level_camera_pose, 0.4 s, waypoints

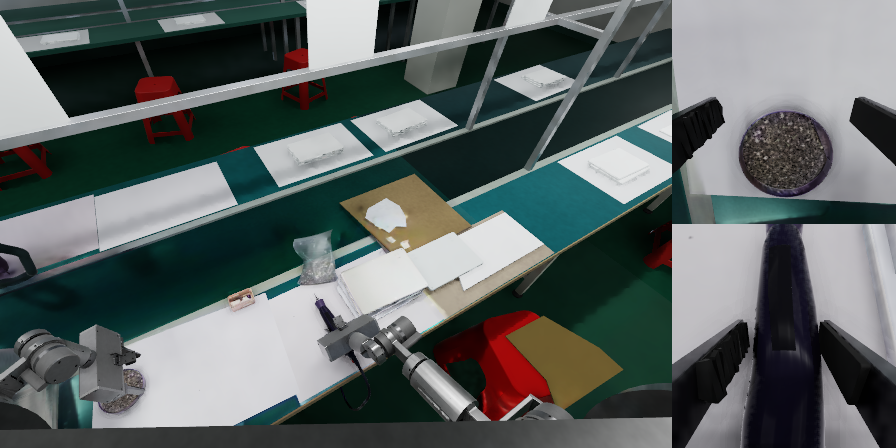R 19 995 428, -31 79 53, 86 0 50, 49. L -525 941 272, 21 97 11, 46 0 -89, 96. Base. Camera 1017, 2 75 66, 100 -2 0
R505749357469579553586500550049 L369735318521597511546500411096 B500500500

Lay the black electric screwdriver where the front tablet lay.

R505748357470579554587500549029 L369735318522597511546500411096 B500500499
